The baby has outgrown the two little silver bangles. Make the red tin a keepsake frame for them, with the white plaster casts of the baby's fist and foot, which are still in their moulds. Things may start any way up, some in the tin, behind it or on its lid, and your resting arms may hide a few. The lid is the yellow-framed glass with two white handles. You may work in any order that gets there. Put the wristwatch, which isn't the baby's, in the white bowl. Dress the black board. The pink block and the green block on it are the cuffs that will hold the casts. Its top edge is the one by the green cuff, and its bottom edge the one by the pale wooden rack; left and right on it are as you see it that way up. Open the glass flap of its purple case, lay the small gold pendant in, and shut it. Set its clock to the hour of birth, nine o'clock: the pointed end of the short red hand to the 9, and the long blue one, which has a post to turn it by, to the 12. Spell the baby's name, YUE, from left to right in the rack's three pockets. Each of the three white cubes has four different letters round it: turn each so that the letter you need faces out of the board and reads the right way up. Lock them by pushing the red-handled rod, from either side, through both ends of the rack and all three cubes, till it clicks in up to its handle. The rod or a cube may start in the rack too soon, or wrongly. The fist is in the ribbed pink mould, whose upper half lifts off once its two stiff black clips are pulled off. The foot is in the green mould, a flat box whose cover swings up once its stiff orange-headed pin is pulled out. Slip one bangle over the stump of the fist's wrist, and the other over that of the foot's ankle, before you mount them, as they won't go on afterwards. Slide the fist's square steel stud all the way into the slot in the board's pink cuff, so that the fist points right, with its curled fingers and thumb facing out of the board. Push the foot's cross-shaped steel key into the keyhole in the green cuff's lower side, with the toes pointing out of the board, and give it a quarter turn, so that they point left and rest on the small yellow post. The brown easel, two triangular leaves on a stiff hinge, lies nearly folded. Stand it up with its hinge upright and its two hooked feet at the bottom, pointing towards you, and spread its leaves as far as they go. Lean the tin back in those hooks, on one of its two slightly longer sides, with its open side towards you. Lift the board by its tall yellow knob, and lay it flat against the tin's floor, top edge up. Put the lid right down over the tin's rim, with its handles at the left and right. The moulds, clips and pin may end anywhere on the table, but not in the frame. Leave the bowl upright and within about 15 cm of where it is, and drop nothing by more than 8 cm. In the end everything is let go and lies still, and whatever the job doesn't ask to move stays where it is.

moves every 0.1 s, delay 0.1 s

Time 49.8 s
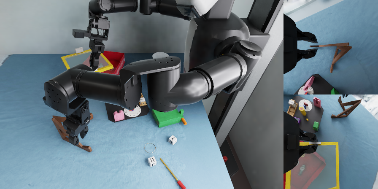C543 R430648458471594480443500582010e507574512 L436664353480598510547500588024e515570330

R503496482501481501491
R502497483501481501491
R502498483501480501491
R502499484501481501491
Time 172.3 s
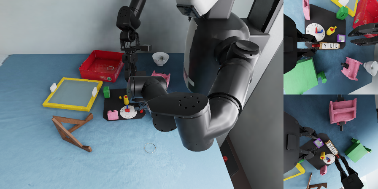C543 R486663449504592462458467416040e520543522 L501676409495587549599500510014e533581311

R506498517508484508500
R507498517508483507495
R506498518509483506495
R506498518509483506494
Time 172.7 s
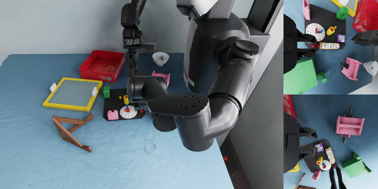C543 R488663455502596471480472406038e522539520 L501676409495587549599500510014e533581311

R506498519509484505500
R506498520509484504500
R505498520509483505500
R506498521509483504500
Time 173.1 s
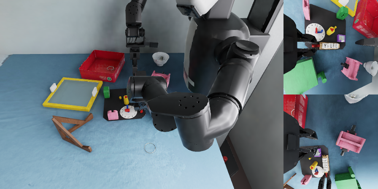C543 R491662464499599486509486401033e524534517 L501676409495587549599500510014e533581311

R507498521510483503500
R505498521510483502500
R506498521509482501500
R505498521508482501500
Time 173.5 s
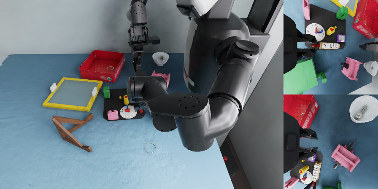C543 R493662473496600499534500406033e525531515 L501676409495587549599500510014e533581311

R505498522508482500500
R506498522509482499500
R505498521508483499500
R505498521507482498500
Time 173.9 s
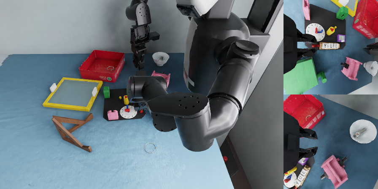C543 R495661482496599510558510419033e525529512 L501676409495587549599500510014e533581311

R505498522507482498500
R505498522507482497500
R506498521507482496500
R505498521506482495500
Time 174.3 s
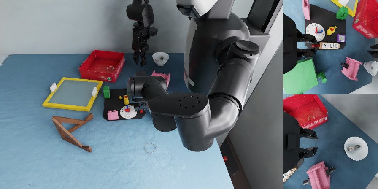C543 R497661491496598518577515438033e526528512 L501676409495587549599500510014e533581311

R505498522505482494500
R504498522505482494500
R505498521505482494500
R503499512502490497500
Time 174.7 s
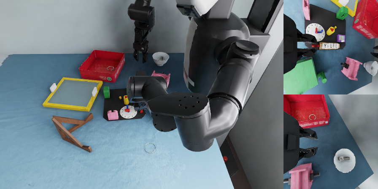C543 R499660501498597525592512463033e526528514 L501676409495587549599500510014e533581311

R503499511501492497500
R503499514502490495500
R504499515503490495500e503498502
R503499509502494498500
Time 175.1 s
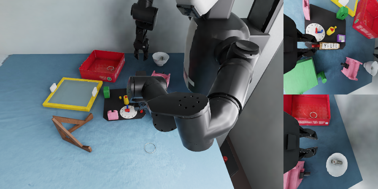C543 R500660506500596528597507477033e528529516 L501676409495587549599500510014e533581311

R502499507501495498500
R501499507501494497500
R501500507501495497500
R501500506500496498500
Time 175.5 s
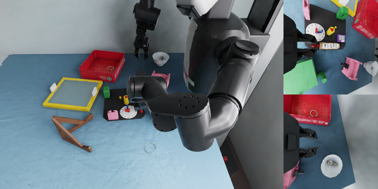C543 R500659509501595530599503486033e529528517 L501676409495587549599500510014e533581311

R501500506500496498500
R502499506501496498500
R502499506501496498500
R501500504e502504508
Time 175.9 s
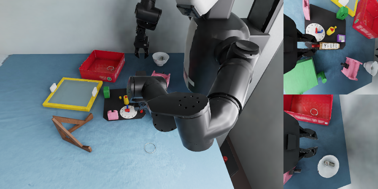C543 R501659511502595530600501491033e530528518 L501676409495587549599500510014e533581311

R500500502e501504507
hold
hold
hold
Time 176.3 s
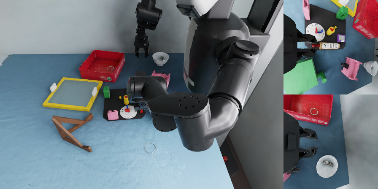C543 R501659512502595531600500493033e530528519 L501676409495587549599500510014e533581311

L500500499500500500514
L500500498500500500508
L500497497500500501506
L500495496
L500491494500501500522
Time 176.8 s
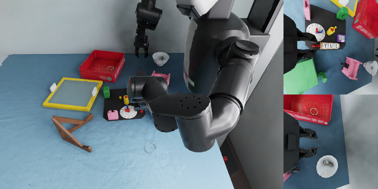C543 R501659512502595531600500493033e530528519 L501675409495587549599500510021e533580310

L499488493500501500522
L498486492500501501517
L498486492499502501507
L498489494
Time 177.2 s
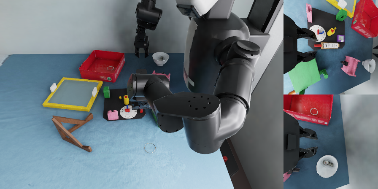C543 R501659512502595531600500493033e530528519 L501671406496587549600500508042e536578308

L495491498499508503500
L493492501498515504500
L491494502497517504500
L490495502496517504500
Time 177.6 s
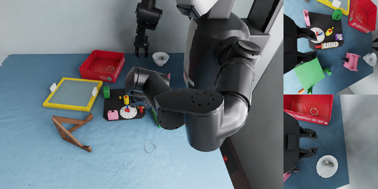C543 R501659512502595531600500493033e530528519 L500667405499588548600503496043e536576308

L491496502496517504500
L490496503496518504500
L490497502496518504500
L490497501496518504500
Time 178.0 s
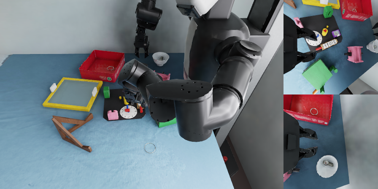C543 R501659512502595531600500493033e530528519 L497665407507590543595507470043e531573312

L490497501496518504500
L489498501496518504500
L489498501496517504500
L489499501496517504500
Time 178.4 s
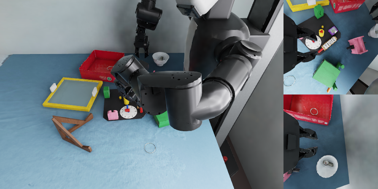C543 R501659512502595531600500493033e530528519 L493664408513593534581510442043e525570318

L489499501496518503500
L489500501496516503500
L491500500497510503500
L493501500498509502500
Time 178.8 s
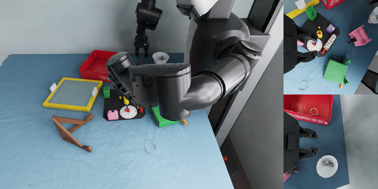C543 R501659512502595531600500493033e530528519 L490664408516595526565510425043e521569323

L493501500497511502500
L492502500497511502500
L495502500498506501500
L495502500498505501500
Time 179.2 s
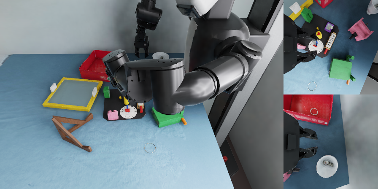C543 R501659512502595531600500493033e530528519 L487664409516597520552509415043e518568327

L496502500498507501500
L495502500499507501500
L495502500499506501500
L495502500498505501500
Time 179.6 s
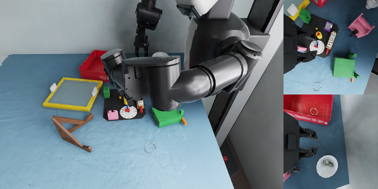C543 R501659512502595531600500493033e530528519 L485664409517597517543508410043e516568330

L496502500498504501500
L497502500499504501500
L497502499499504501500
L497502499499503501500
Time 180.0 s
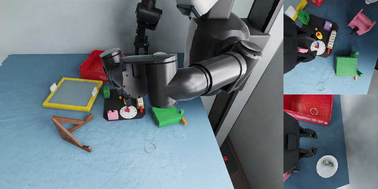C543 R501659512502595531600500493033e530528519 L484664409516598514537507407043e514568332

L497502500499503501500
L498502500499503500500
L498502499499503500500
L497502499499503501500
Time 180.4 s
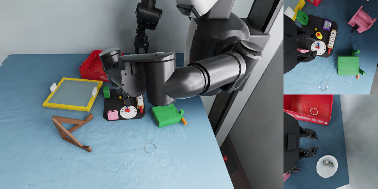C543 R501659512502595531600500493033e530528519 L483665409516598512533506406043e513568334

L497502500499503501500
L497502500499503500500
L497502499499503500500
L497502499499503501500
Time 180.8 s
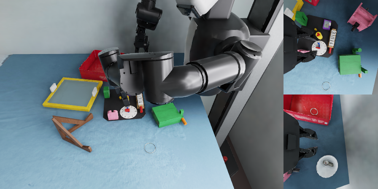C543 R501659512502595531600500493033e530528519 L482665409516598510528505404043e513568335

L498502500
hold
hold
hold
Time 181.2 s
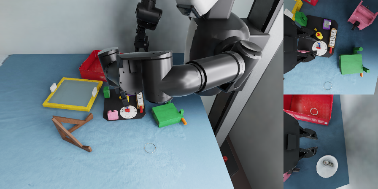C543 R501659512502595531600500493033e530528519 L482666409516598509526505404043e512569336

hold
L500504499
L501508500
L502509500
L502508500
L501507500
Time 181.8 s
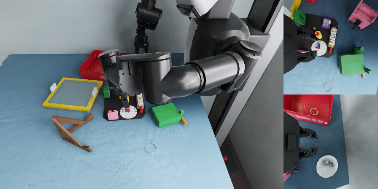C543 R501659512502595531600500493033e530528519 L482668409516598509526505404043e512570336

L501505501
L500505501
L500505500
L500505500
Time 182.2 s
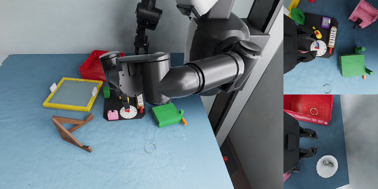C543 R501659512502595531600500493033e530528519 L483670410516598509526505404043e512571337

L500504500
L500504500
L500503500
L500503500
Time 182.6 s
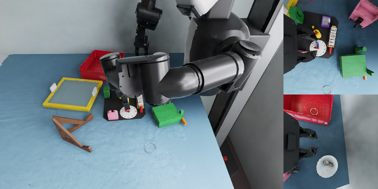C543 R501659512502595531600500493033e530528519 L483672410516598509526505404043e511571337

L500503500
L500503500
L500503501
L500503501
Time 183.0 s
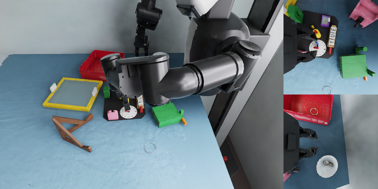C543 R501659512502595531600500493033e530528519 L483673410516598509526505404043e511572337

L500503500
L499503500
L499503500
hold
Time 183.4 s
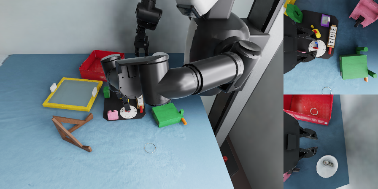C543 R501659512502595531600500493033e530528519 L483674410516598509526505404043e511572338

L500502500
L500502500
L500503500
L500502500
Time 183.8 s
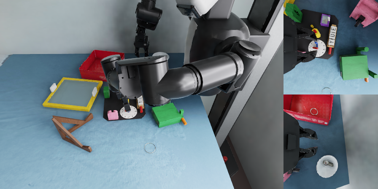C543 R501659512502595531600500493033e530528519 L483675410516598509526505404043e511573338

L500501500500499500485
L499500500500499500485
L500500500500499500489
L501500499500500500494
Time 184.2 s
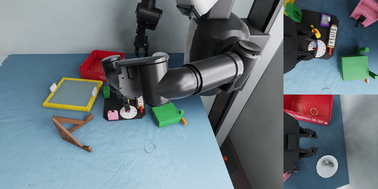C543 R501659512502595531600500493033e530528519 L483675410515598509526505404035e511573338

L501500499500500500494
L501500500500500500494
L501500500500500500504
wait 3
L500500499500494500500
L500500499500488500500
L500500499500486500500
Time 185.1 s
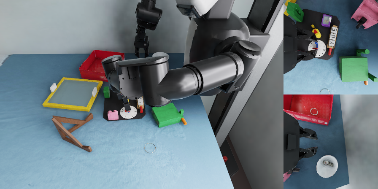C543 R501659512502595531600500493033e530528519 L483675410515598510532505406035e511573337

L500500499500487499500
L500500499500487499500
L499500499500486500500
L499500499500486500500
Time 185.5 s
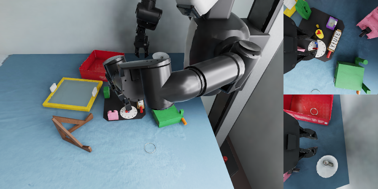C543 R501659512502595531600500493033e530528519 L482675410513598512548505413035e513573334

L499500499500487500500
L499500499500487500500
L499500499500486500500
L500500499500486500500
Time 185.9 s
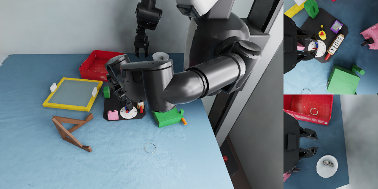C543 R501659512502595531600500493033e530528519 L482675409510598515567505426035e514573332

L500500499500486500500
L500500499500487499500
L499500499500487499500
L499500499500486500500
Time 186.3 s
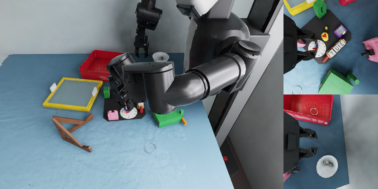C543 R501659512502595531600500493033e530528519 L481675409507598516580504441035e514573331

L500500499500486500500
L500500499501486500500
L500500499501487500500
L500500499500487500500
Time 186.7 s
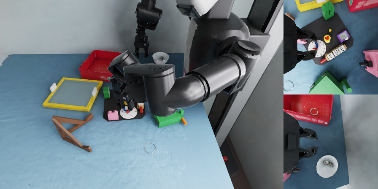C543 R501659512502595531600500493033e530528519 L481675408504598517590505456035e514575331

L500500499500486500500
L500500500500486500500
L500500500500487500500
L500500500500487499500
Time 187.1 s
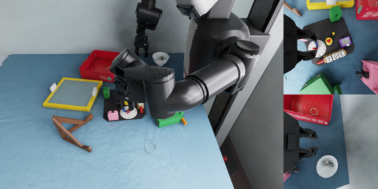C543 R501659512502595531600500493033e530528519 L481675407499598518597505477035e514578331

L500500500501486499500
L500500500501486500500
L500500500500486500500
L500500500500486499500
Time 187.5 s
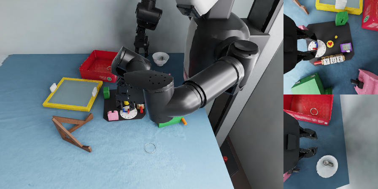C543 R501659512502595531600500493033e530528519 L481675407496598517600505495035e514582332

L499500500501486499500
L500500501501492500514e500504502
L500500501501497500509e499495501
L499499500500500500506
